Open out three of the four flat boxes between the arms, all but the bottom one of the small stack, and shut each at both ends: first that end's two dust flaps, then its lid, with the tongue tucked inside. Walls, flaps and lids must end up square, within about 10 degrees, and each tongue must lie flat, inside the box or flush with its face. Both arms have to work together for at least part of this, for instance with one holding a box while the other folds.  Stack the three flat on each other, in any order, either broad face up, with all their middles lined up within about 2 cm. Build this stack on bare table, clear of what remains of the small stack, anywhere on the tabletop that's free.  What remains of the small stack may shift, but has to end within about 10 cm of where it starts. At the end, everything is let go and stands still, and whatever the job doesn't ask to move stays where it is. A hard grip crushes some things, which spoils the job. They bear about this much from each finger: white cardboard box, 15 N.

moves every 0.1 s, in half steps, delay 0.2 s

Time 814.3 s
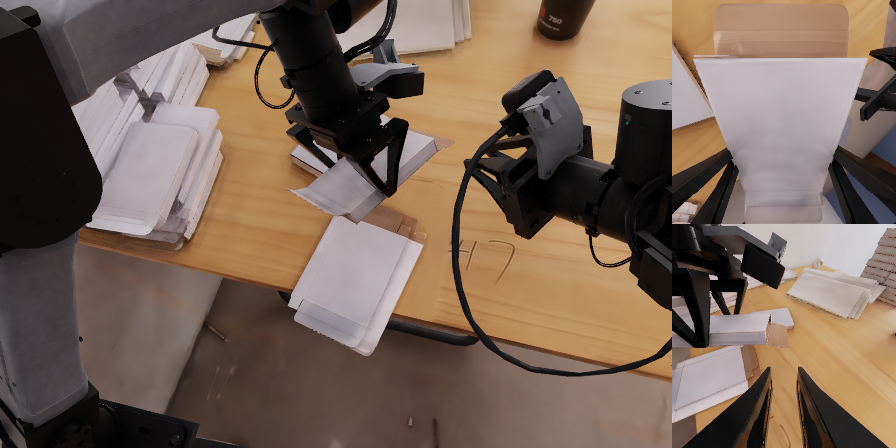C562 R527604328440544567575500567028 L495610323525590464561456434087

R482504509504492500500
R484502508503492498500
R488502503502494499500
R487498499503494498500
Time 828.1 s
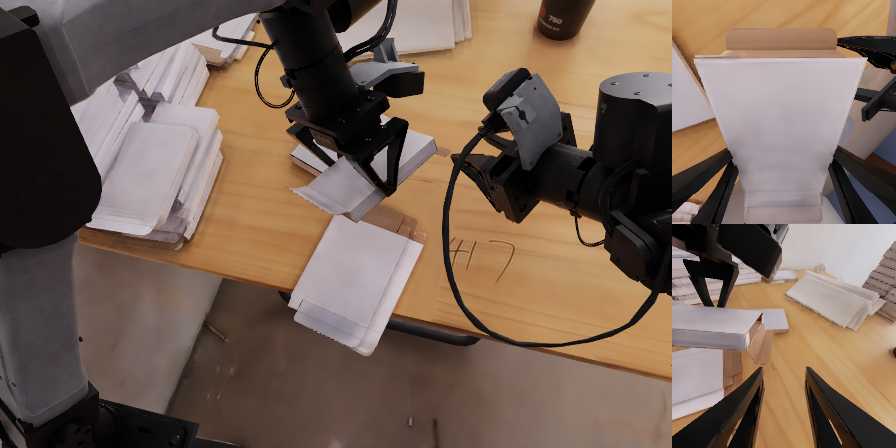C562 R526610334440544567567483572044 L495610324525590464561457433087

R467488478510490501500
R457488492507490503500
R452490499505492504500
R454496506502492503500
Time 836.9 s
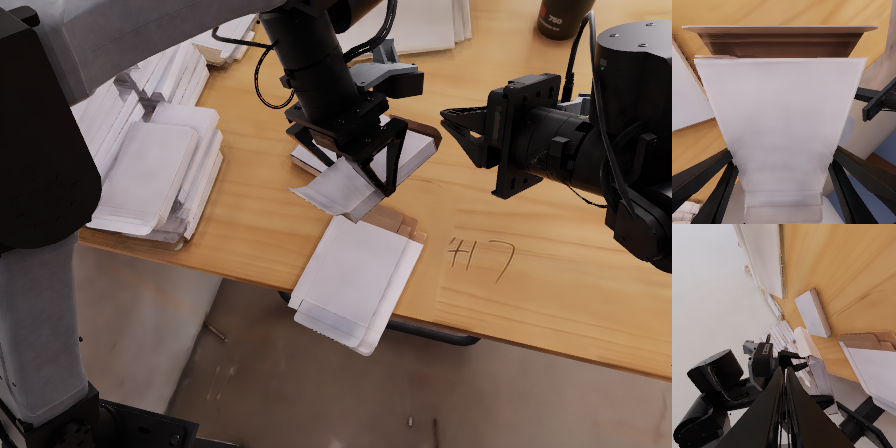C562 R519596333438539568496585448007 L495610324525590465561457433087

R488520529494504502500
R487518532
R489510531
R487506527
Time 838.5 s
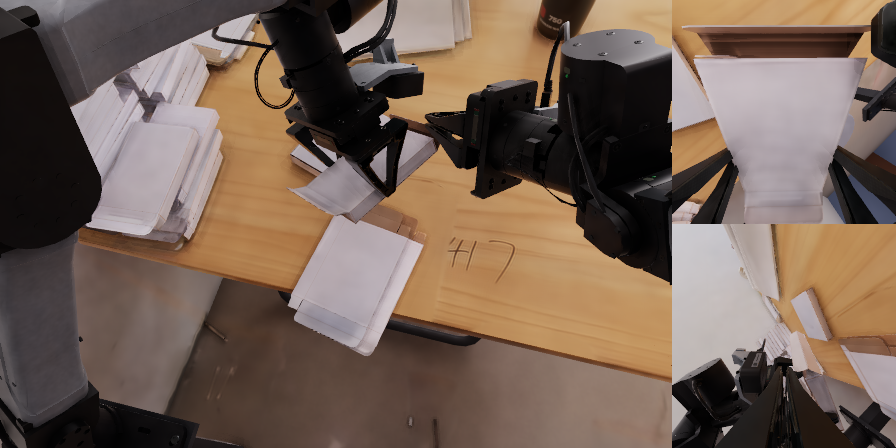C562 R515601336439541568495583445007 L495610324525590465561457433087

R498494508
R498494504
hold
hold
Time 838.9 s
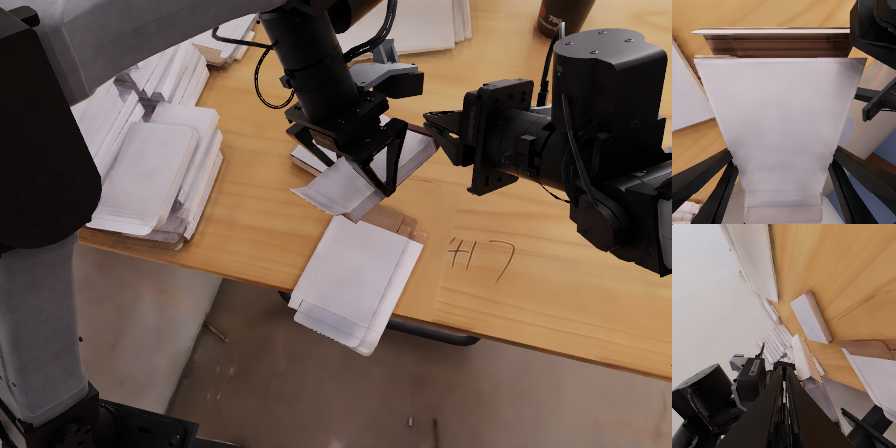C562 R515601338439541568494583445007 L495610324525590465561457433087

hold
hold
R502502499
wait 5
R501504497
R501504497
R501504497
R501506497
R501506497
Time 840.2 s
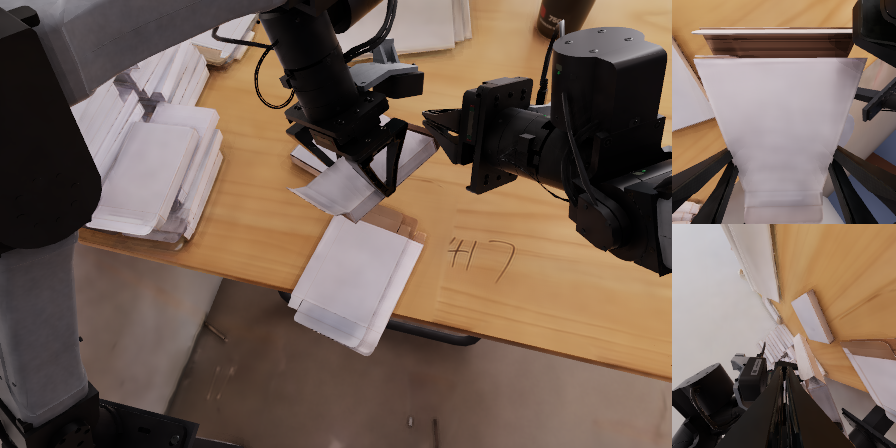C562 R515600338439540568494584445007 L495610324525590465561457433087

R501506497
R501506497
R501506497
R501506497
R501506497
R501506497
R501506497
R501506497
R501504497
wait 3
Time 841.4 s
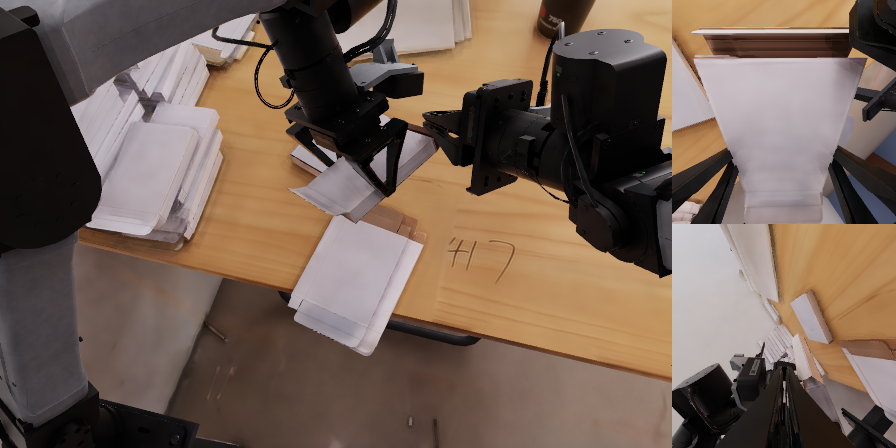C562 R515601337439540568494583445007 L495610324525590465561457433087

hold
R500502500
R501502497
hold
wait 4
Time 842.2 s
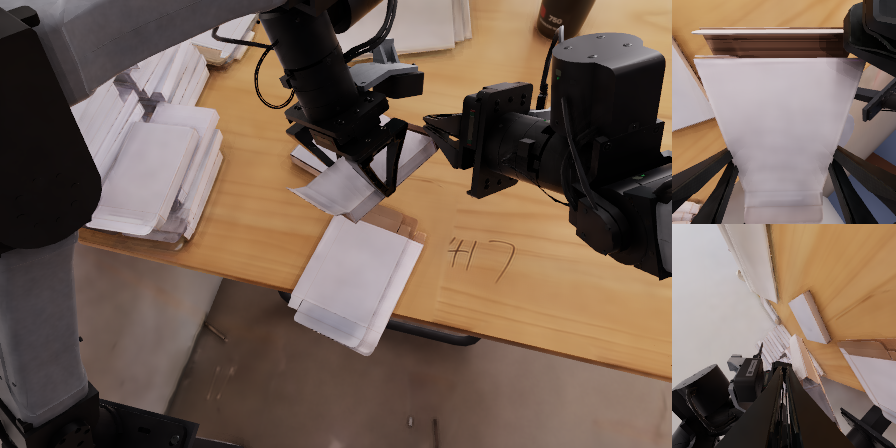C562 R515602337439541568494583445007 L495610324525590465561457433087

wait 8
R500500500
R499502498
hold
hold
hold
hold
R499502498
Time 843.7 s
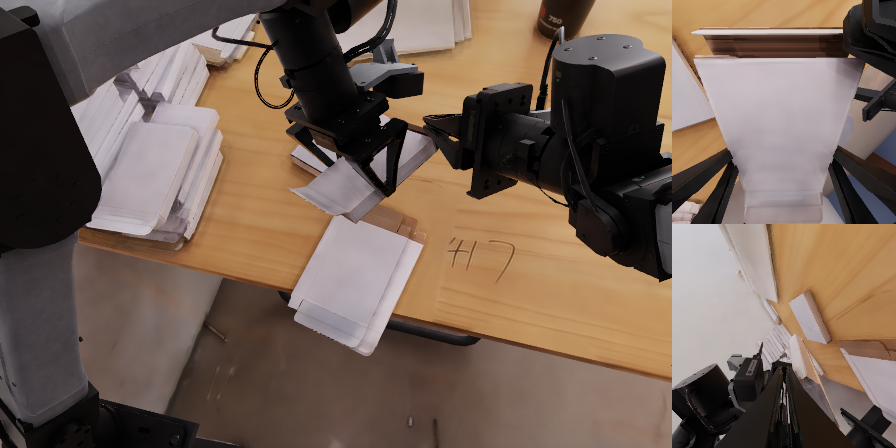C562 R515602337439541568494583445007 L495610324525590465561457433087

R499504498
R501504497
hold
hold
hold
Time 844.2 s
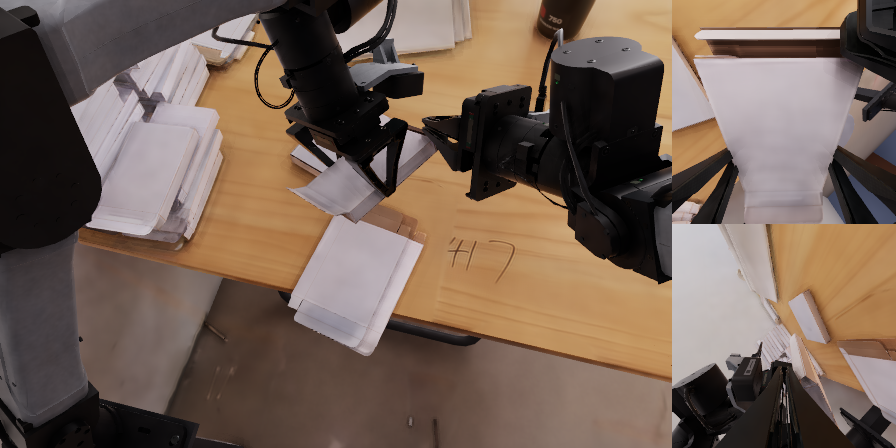C562 R515602336439541568494583445007 L495610324525590465561457433087

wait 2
R500496504
R502492506
R501486509
R501480513
R509472506
R518464498
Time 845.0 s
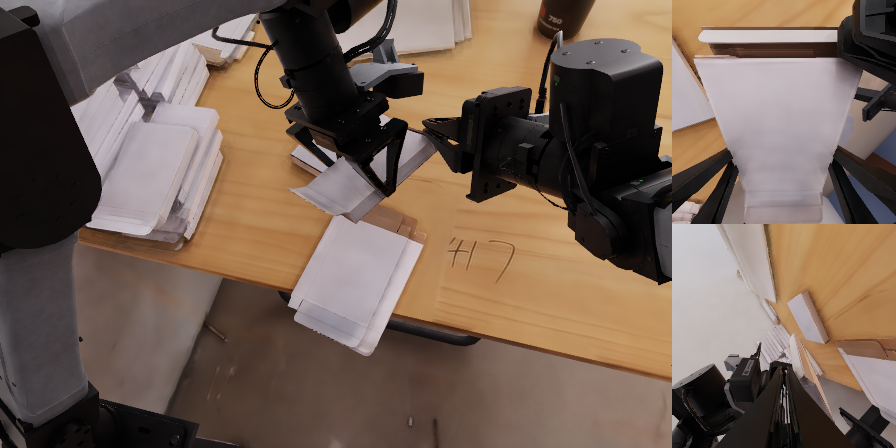C562 R515603336439541568494583444007 L495610324525590465561457433087

R526456486
R533452474
R529458479536480470506
R519470488563460439506
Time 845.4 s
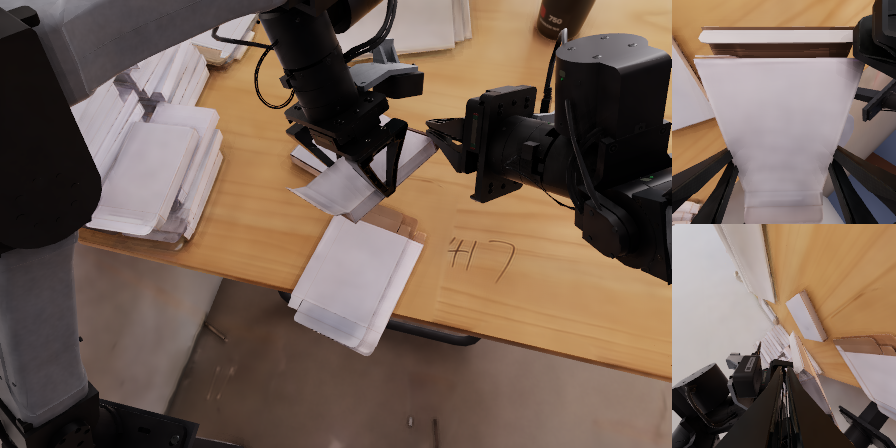C562 R517600334440542568494582443007 L495610324525590464561457433087

R508484495583444414509
R507488496593438401506
R507488496599434395509
R508488497602434393507
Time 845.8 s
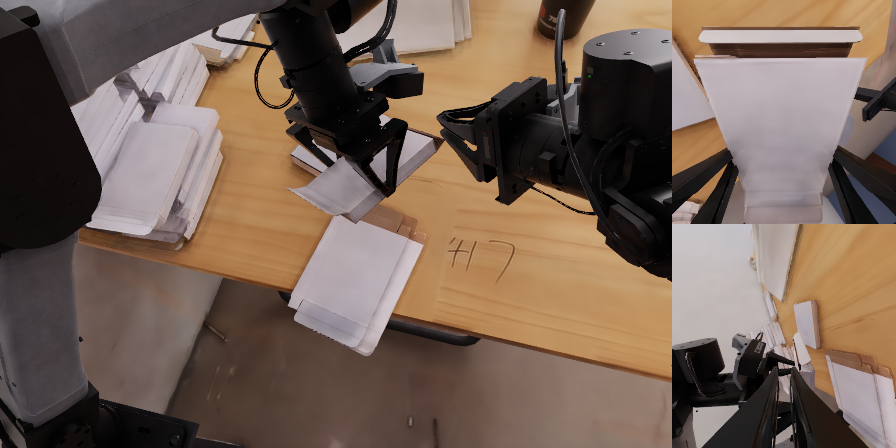C562 R519598333439541568532591475018 L495610324525590464561457433087

R508488497603432390510
R508488497605432389507
R508484497605432389509
R508484497605432389506
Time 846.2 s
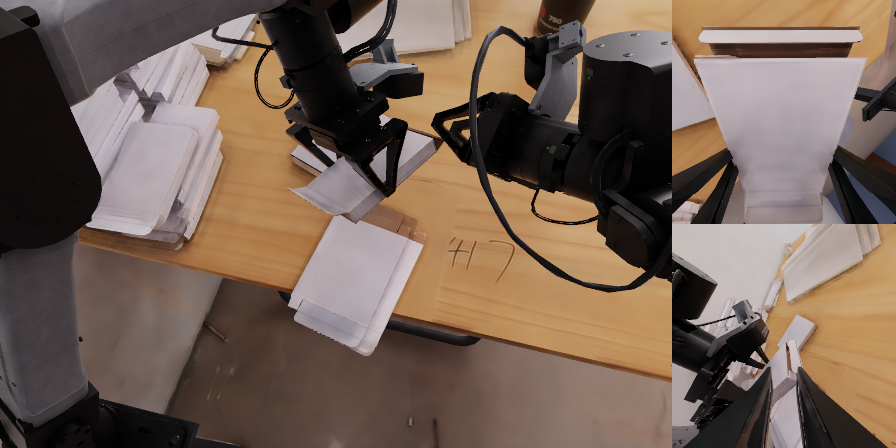C562 R519597334438541567570567525029 L495610324525590464561457433087

R517504497577450420500
R526520496548468453500
R530528495524484478500
R521522496510490489500
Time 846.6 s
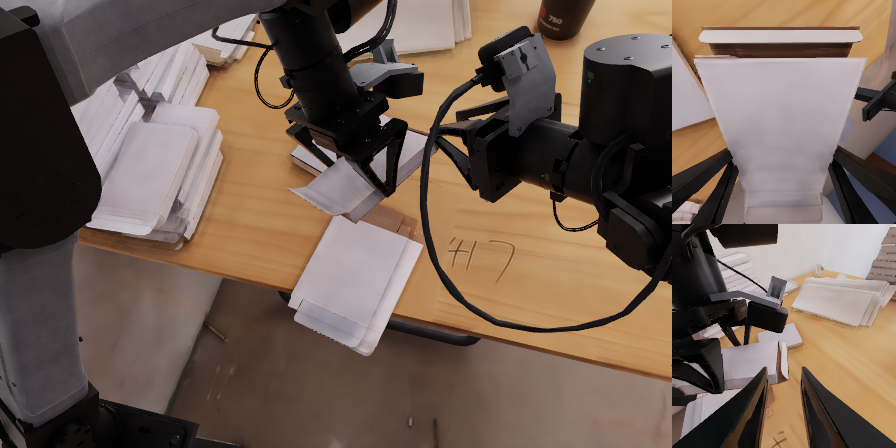C562 R520598333438540567575506566035 L495610324525590464561457433087

R516524495504492495500
R514526496501494497500
R515532498
R513530499
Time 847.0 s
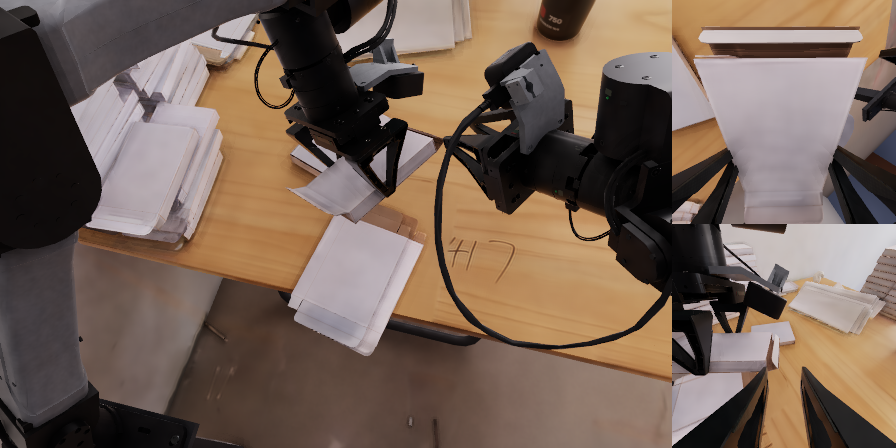C562 R523600333438539568573499568035 L495610324525590464561457433087

R512526497
R512524497
R512524497
R512522500
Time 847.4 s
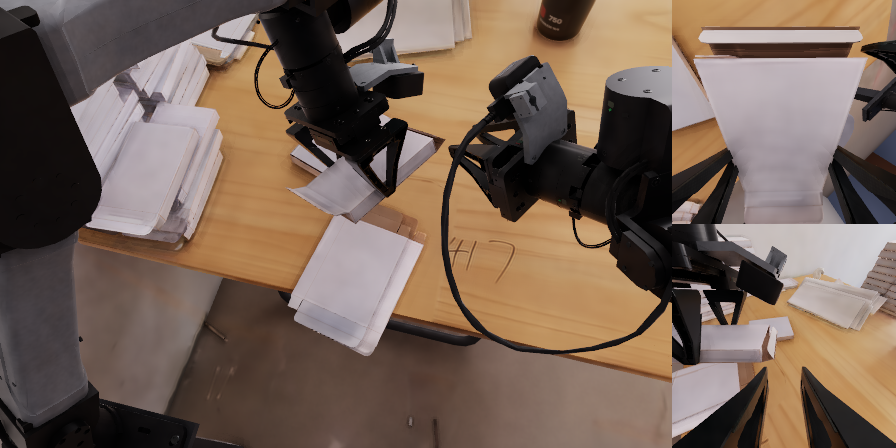C562 R524604332438540567573498568035 L495610324525590464561457433087

R509518499
R506514498
R504510500
R504508500
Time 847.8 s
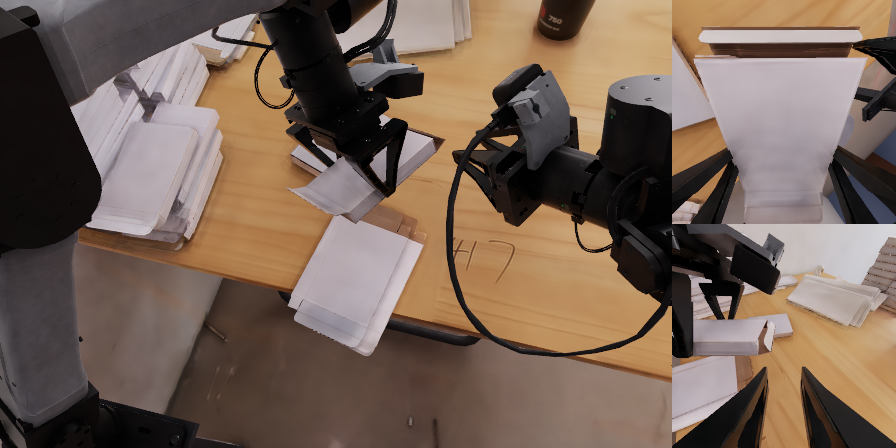C562 R525606332438540567573499568035 L495610324525590464561457433087

R504508500
R504508500
R504506500
R502504499
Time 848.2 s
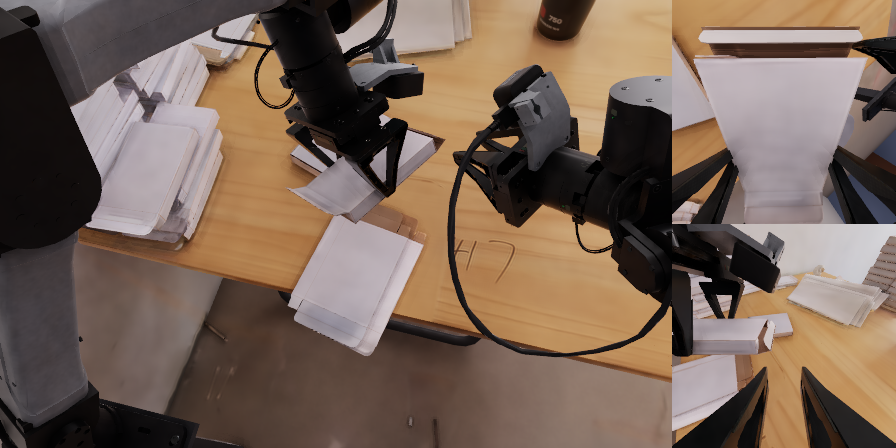C562 R525606332437540567573499569035 L495610324525590464561457433087

hold
hold
hold
hold
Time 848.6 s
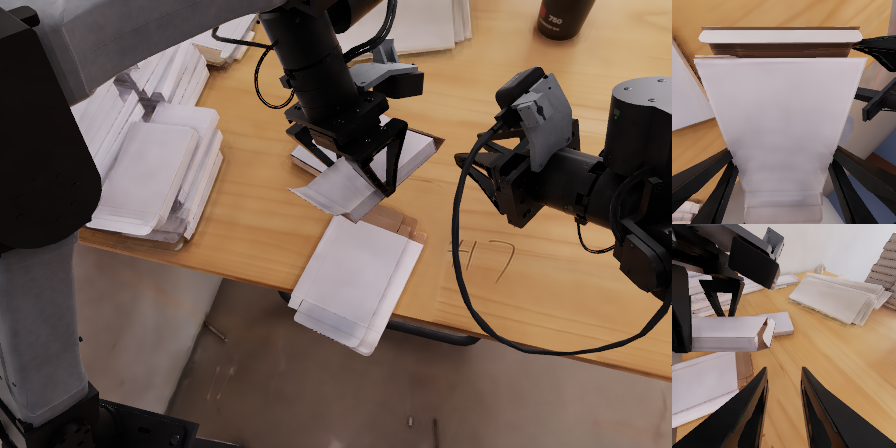C562 R526607332436540566572500570035 L495610324525590464561457433087

R494504509
R485510517
R480512525
R475502532
R473488536507502503500
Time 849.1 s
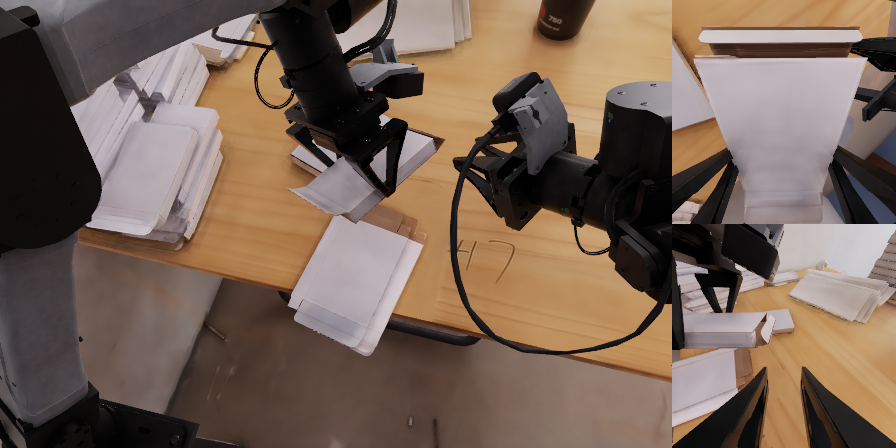C562 R526611332437543564572501570035 L495610324525590464561457433087

R471480537508502502500
R479476530507504503500
R484472524506504501500
R486466523507504503500
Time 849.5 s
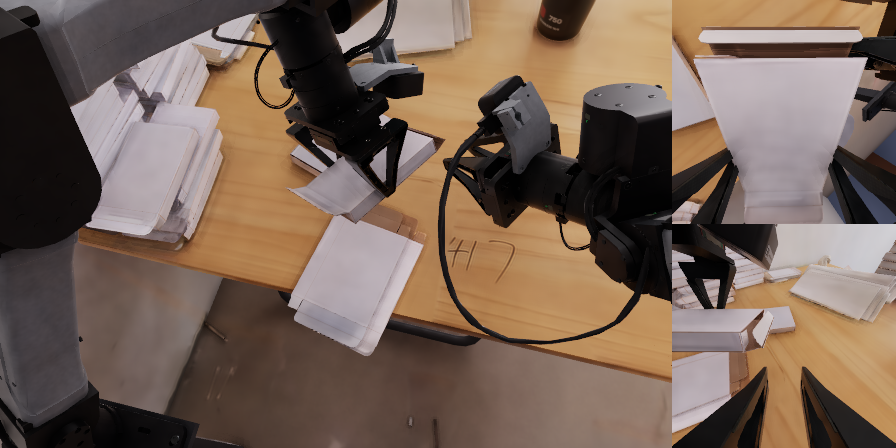C562 R523613335436543564571501570035 L495610324525590464561457433087

R486464523507504503500
R487464520
R486466519
R486464519
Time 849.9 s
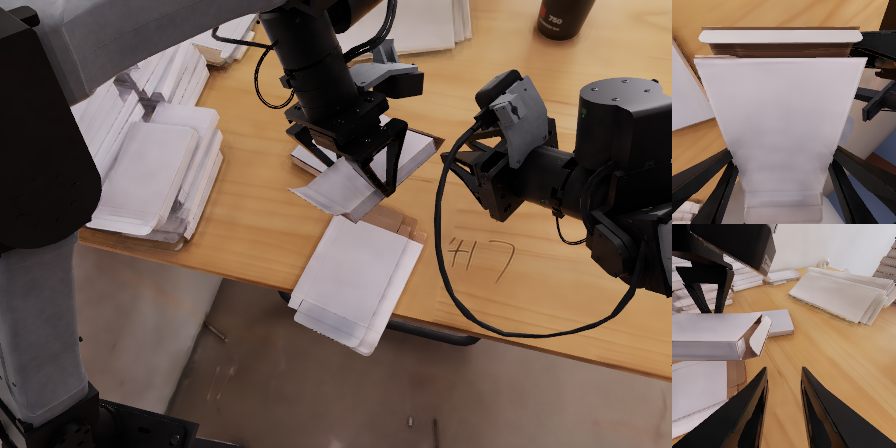C562 R523612337437542565572500570035 L495610324525590464561457433087

R485462517
R484460515
R482458513
R481456515504502502500
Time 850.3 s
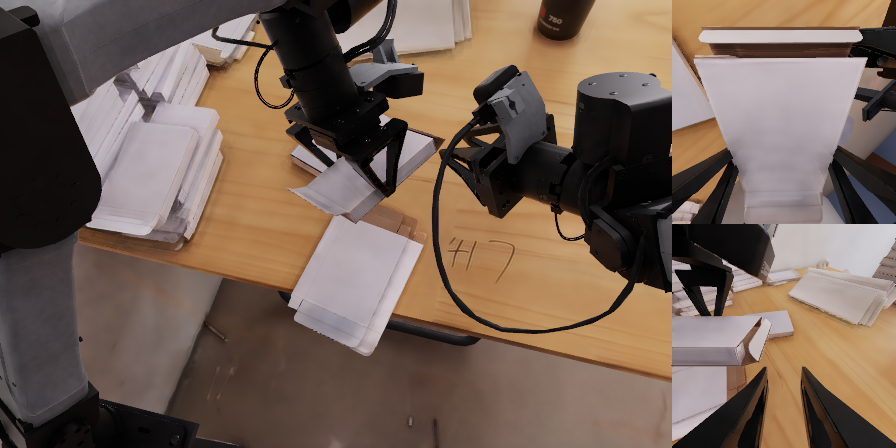C562 R522611337437542565572500570035 L495610324525590464561457433087

R481452515507502503500
R481448515508504505500
R481450512508504505500
R483450511508504505500
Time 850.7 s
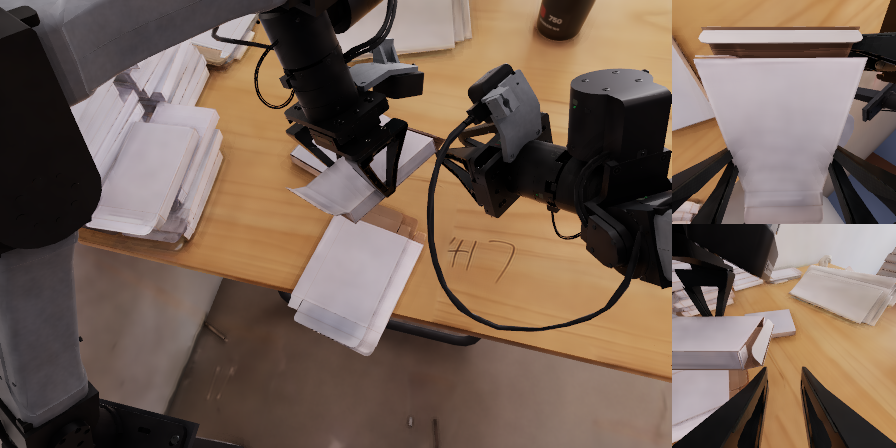C562 R521612337437544564571501570035 L495610324525590464561457433087

R486450511509504504500
R486450511509504504500
R489450512509504504500
R489450512509504504500
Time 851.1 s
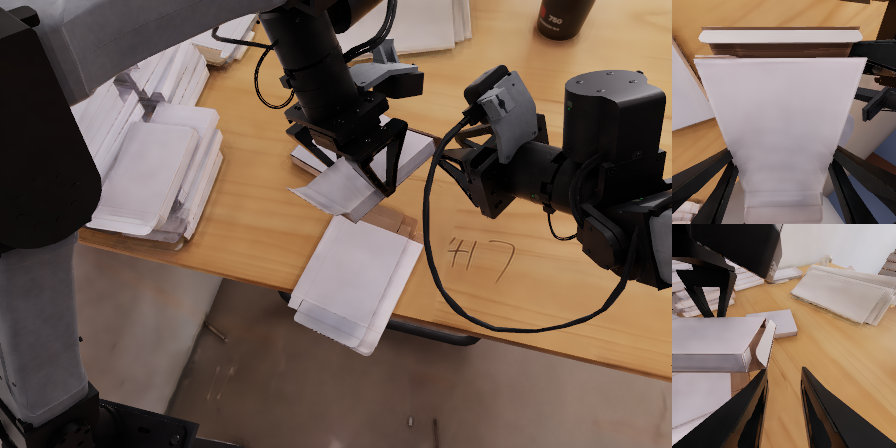C562 R520612337437544564571501570035 L495610324525590464561457433087

R489450512509504504500
R489450512509502504500
R490454511508502505500
R490456511509500506500
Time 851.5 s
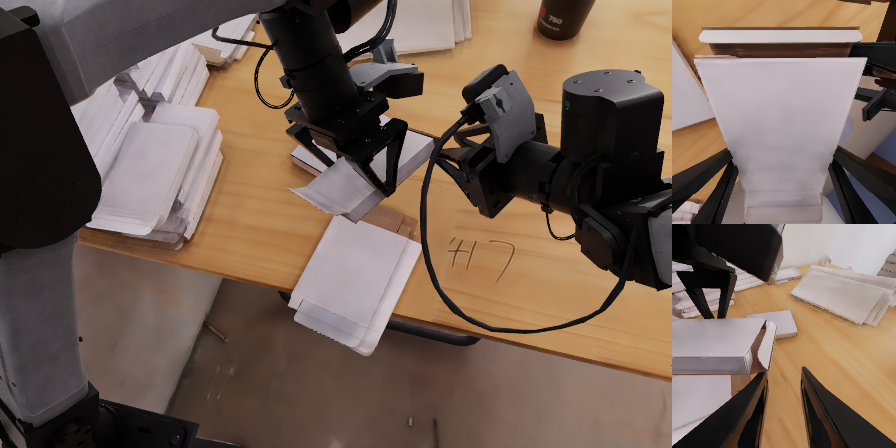C562 R520611337437544564572501569035 L495610324525590464561457433087

R490460511509500506500
R491462508508498505500
R492470505507498503500
R493484500
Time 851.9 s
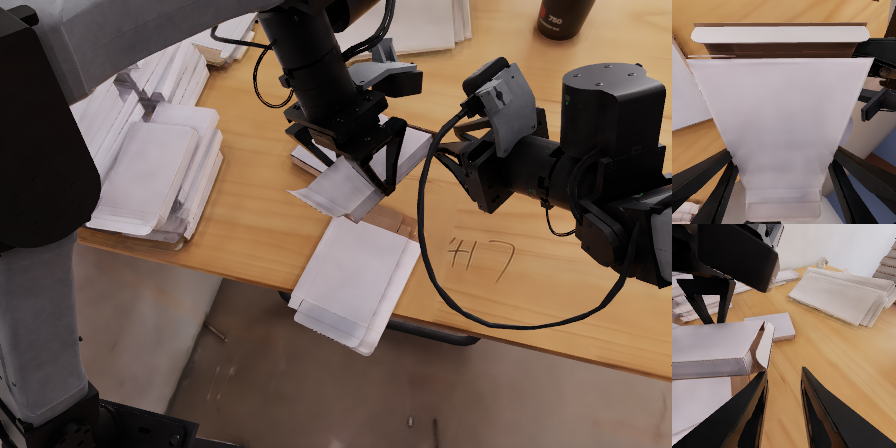C562 R520609338438543566573500568035 L494610324526590464561456434087

R500520493
R506546491489500498500
R506546491491500496500
R507546493490500495500
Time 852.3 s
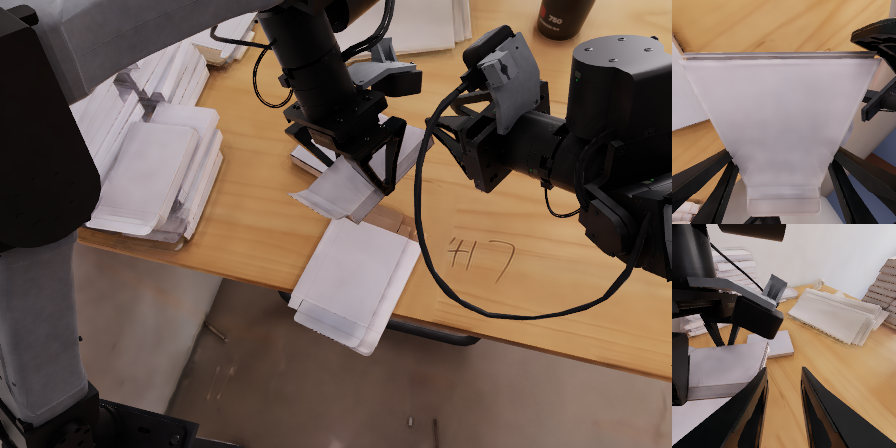C562 R518600339436536568572498569035 L494610324526590464561456434087

R509546492490500495500
R509538492491500496500
R505526492493500497500
R501516494
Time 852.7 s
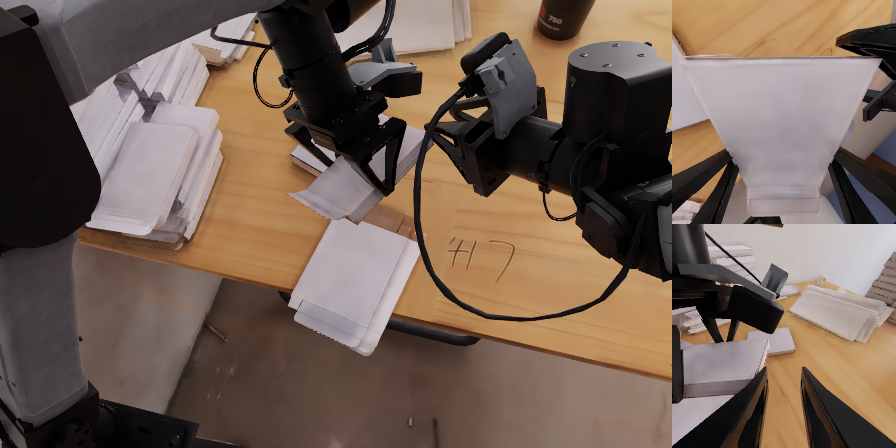C562 R518602339436538567572499569035 L494610324525590465561457433087

R502510496
R501508497
R501506497
R499504498
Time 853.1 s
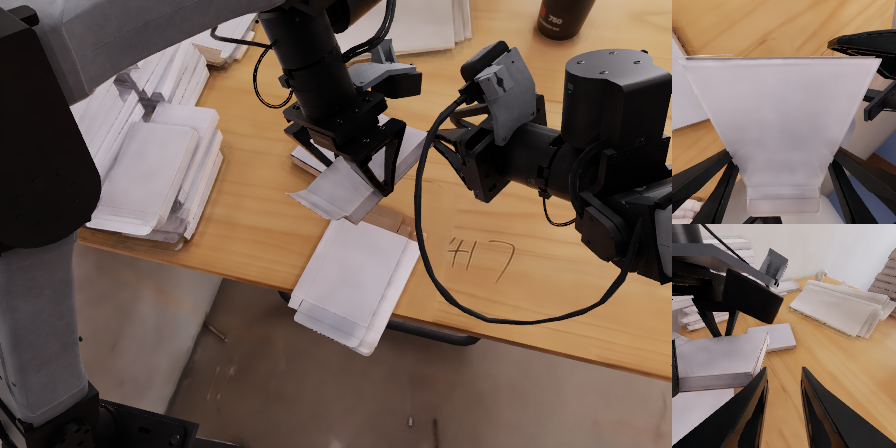C562 R518604338437539567572500569035 L494610324524590465561458433087

hold
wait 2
R499494503509494492500
R498486508515490483500
R495482508515490486500
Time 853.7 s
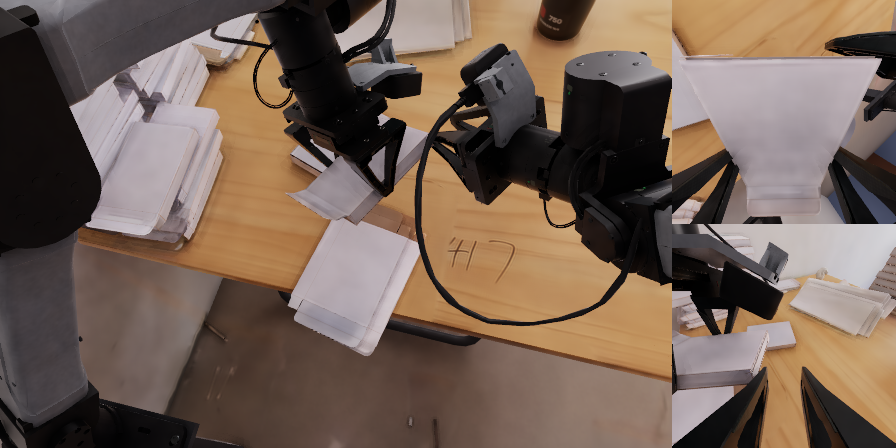C562 R519605338437540566572499569035 L494610324524590465561457433087

R493472511514494491500
R491468513511496498500
R489468512510498501500
R488468510510498501500
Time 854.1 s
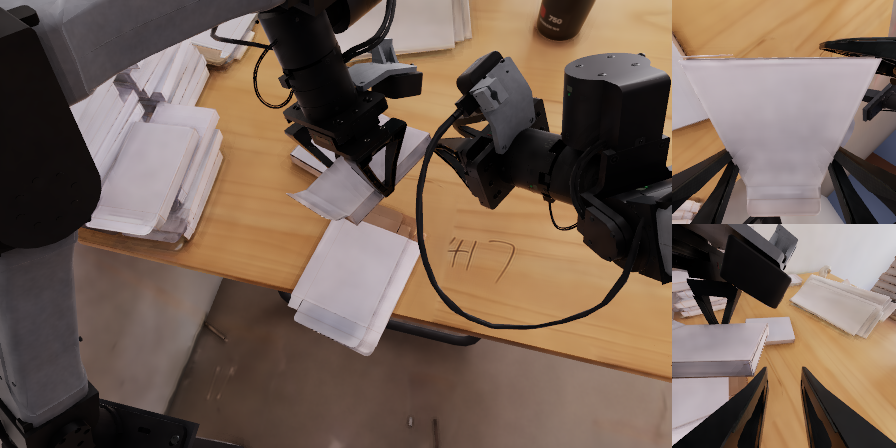C562 R519607338438543565569493572035 L494610324525590464561457434087

R486468509508498502500
R486468509508498502500
R486468509508498502500
R488468510508498502500
R488468510508498502500
R488468510508498502500
R488470507508498502500
R492476505507500503500
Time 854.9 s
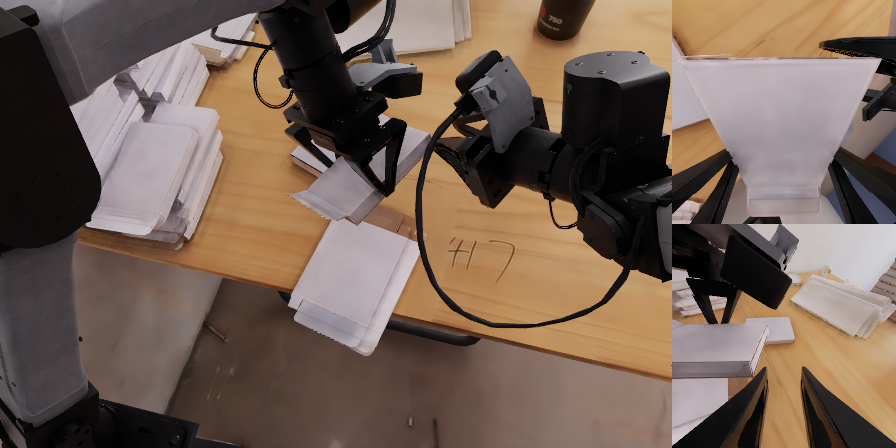C562 R519606338438543565569492572035 L494610324525590464561457434087

R494484502
R496484500
R496486500
R496486500
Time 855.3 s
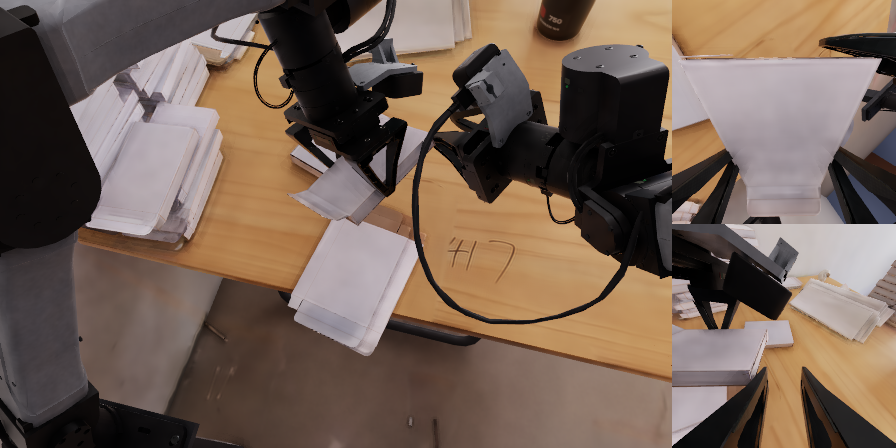C562 R518605339438542566569491572035 L494610324525590464561456434087

R496486500
R497488499
R497490499
R497492499
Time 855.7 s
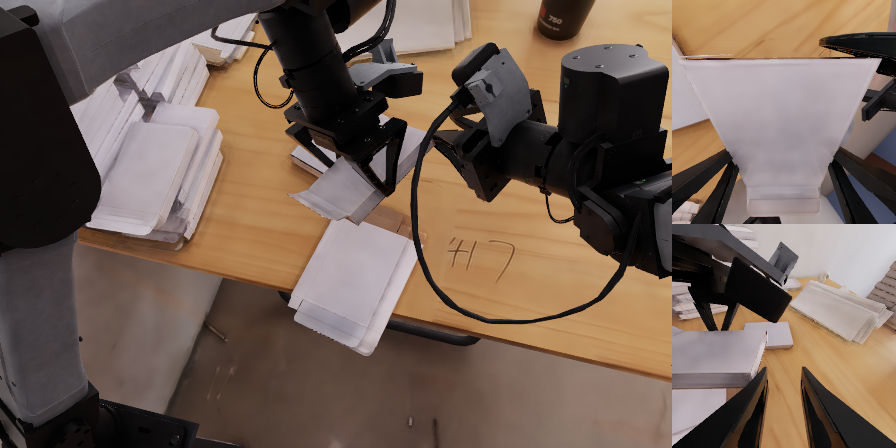C562 R518604339438542566569490571035 L494610324525590464561456434087

R497492499
R499492498
R499492498
R499494498
hold
R502510499
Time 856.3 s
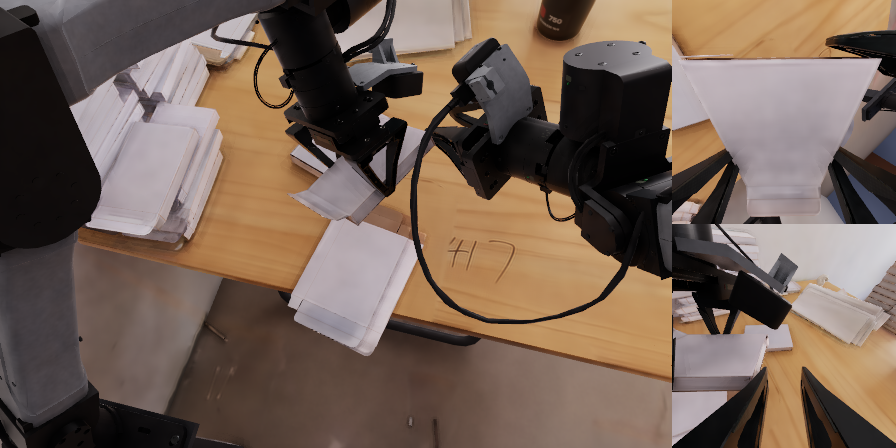C562 R518602339437539567569489571035 L495610324525590464561457434087

R502512499
R502512499
R511508502
R521504503
R542492488
R562480470
R556480469
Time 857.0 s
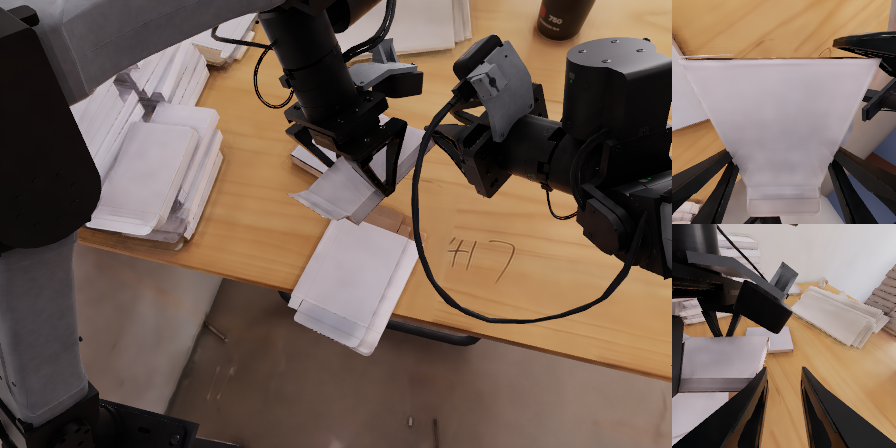C562 R518602339436539566569490572035 L495610324525590464561457434087

R540492455501504494500
R521516444495504492500
R502528432492506491500
R482524434495508492500
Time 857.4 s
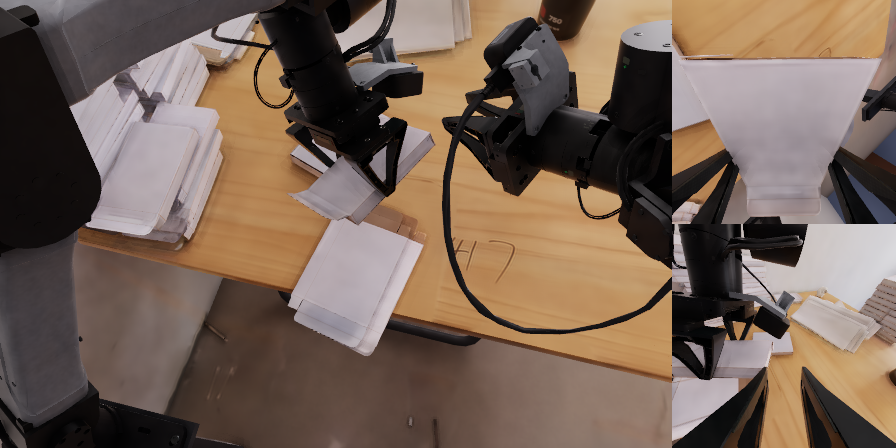C562 R522594332433536565567491574035 L495610324525590464561457433087

R474526436495510492500
R476532444495516492495
R478534450495520492495
R479534456495522492500
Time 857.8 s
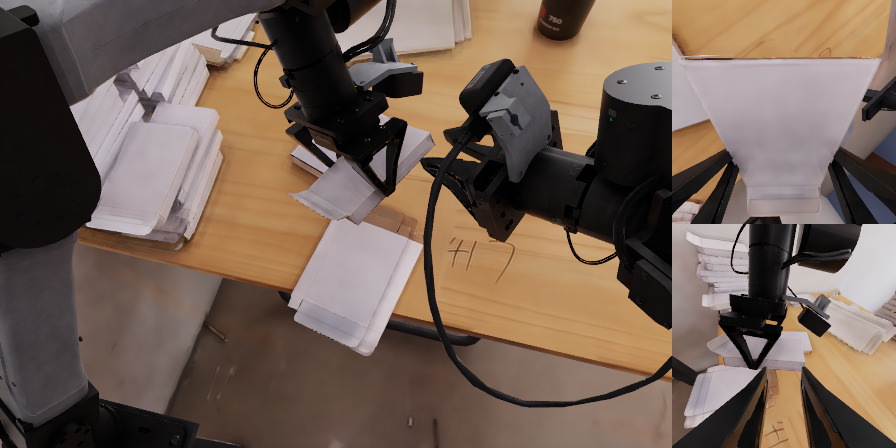C562 R512592319429536561562491578034 L495610324525590464561457433087

R476536463495522492500
R478536469495524492500
R481538474495524492500
R501536487495524492500
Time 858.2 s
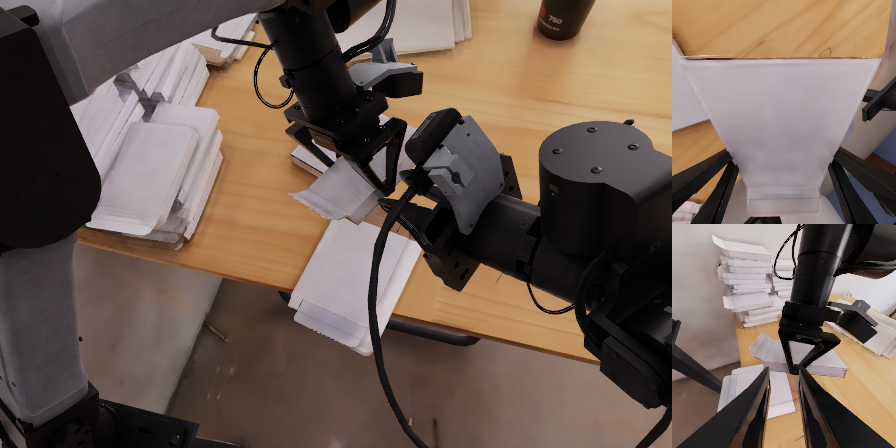C562 R500592308428536559561491579031 L494610324525590464561457433087

R506538501496524490500
R507540507496522490500
R504542510496520490500
R504548514495520489495
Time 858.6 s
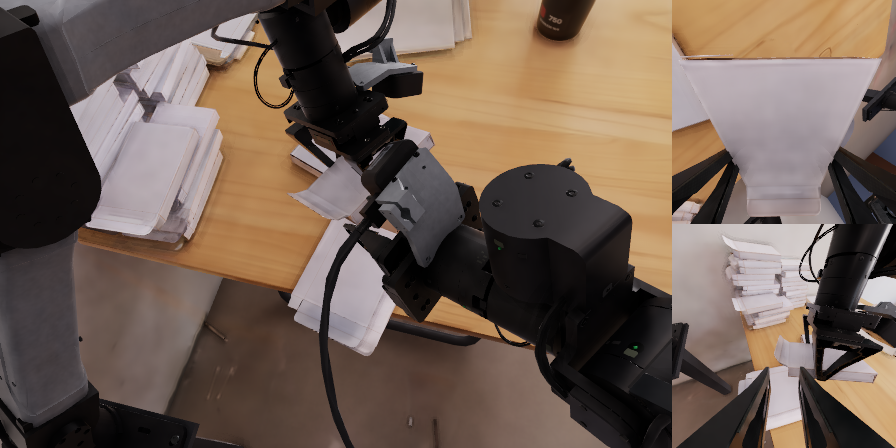C562 R495592304429536561562491578031 L494610324525590464561457433087

R506546517495520489500
R507538519498518489500
R508530521499518491500
R507526522500516493500
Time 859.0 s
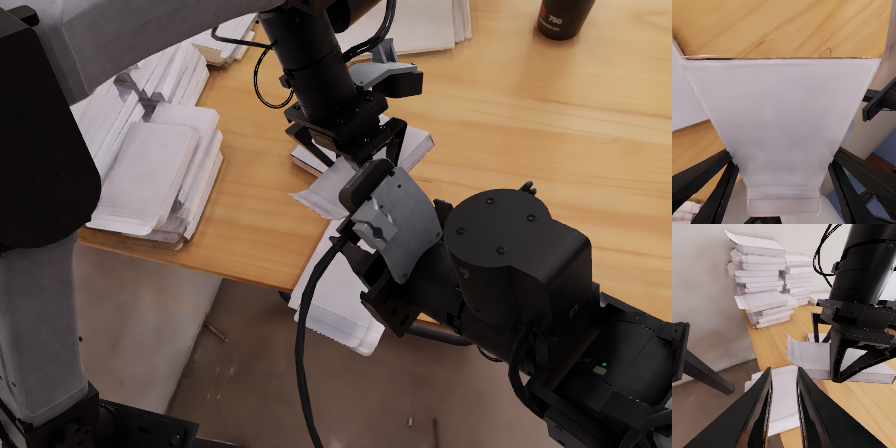C562 R491595302430538561563492577027 L494610324525590464561457433087

R505524523500516493500
R508522523500516493500
R512520526500516493500
R517520527502516492500
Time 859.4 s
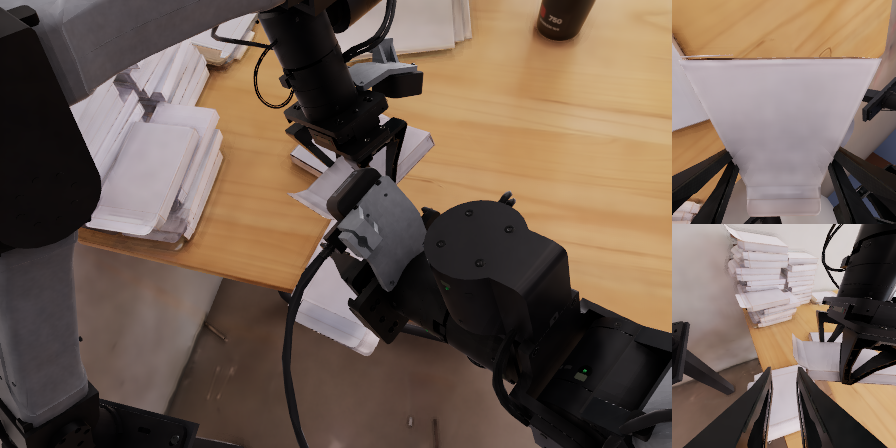C562 R489597301431539561563492577027 L494610324525590464561457433087

R519520526502516492500
R519520526502516492500
R518520524500514493500
R518516522501512494500
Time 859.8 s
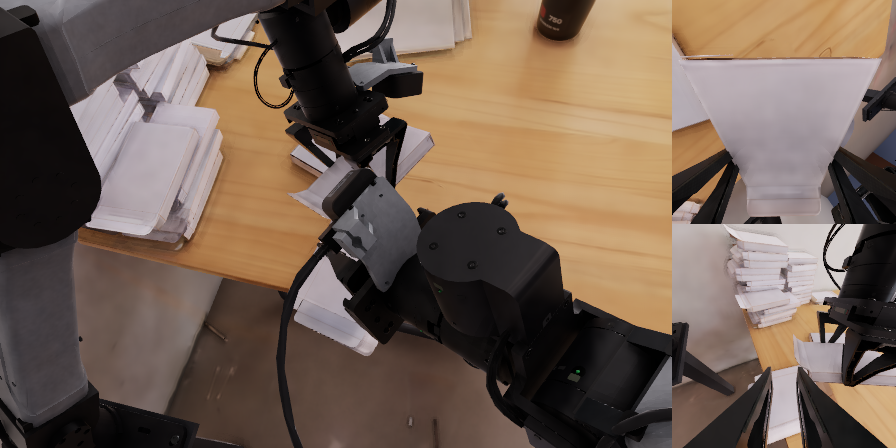C562 R488597302432539562564492576027 L494610324525590464561457433087

R515508516502510496500
R509504511501506497500
R506506506
R503504501
